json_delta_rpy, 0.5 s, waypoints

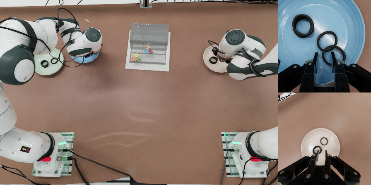R 490 -439 80, 26 -25 -93, -68 -73 0, 28. L 582 350 27, 30 28 -91, 67 -74 0, 28. Camera -44 20 1046, 32 3 -95, 0 -100 -3

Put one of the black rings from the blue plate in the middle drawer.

{"right": {"position": {"x": 10.9, "y": 1.6, "z": -23.7}, "rotation": {"roll": -1.3, "pitch": -1.0, "yaw": -0.3}}, "left": {"position": {"x": 0.8, "y": 0.9, "z": 0.9}, "rotation": {"roll": 0.4, "pitch": -0.7, "yaw": 0.0}, "grip": 0.32}}
